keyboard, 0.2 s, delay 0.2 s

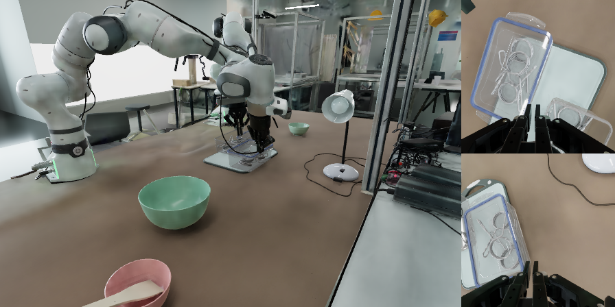R 111 345 953, 7 93 37, 58 26 -77, 9. L 40 339 1157, 11 98 -13, -96 14 24, 9. Camera 465, 0 36 93, 100 1 0

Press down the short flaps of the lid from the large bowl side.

R> a19 r3 w2 k1 e14 j3 z8 L> d27 r2 w11 k1 q14 j5 z7
